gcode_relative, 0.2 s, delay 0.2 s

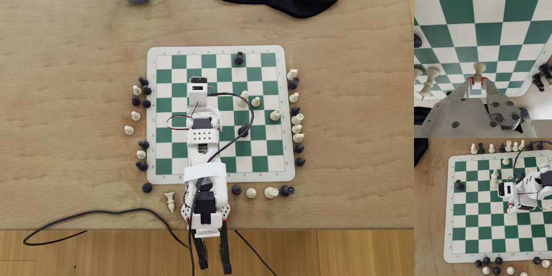R 198 0 63, 43 -1 -90, 7 100 2, 11. Camera 1 0 715, 20 -2 -98, -7 -100 1

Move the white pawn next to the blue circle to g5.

G91 G1 X-1.2 Y10.9 Z-11.0 A0.2 B-1.0 C4.0 S3.8
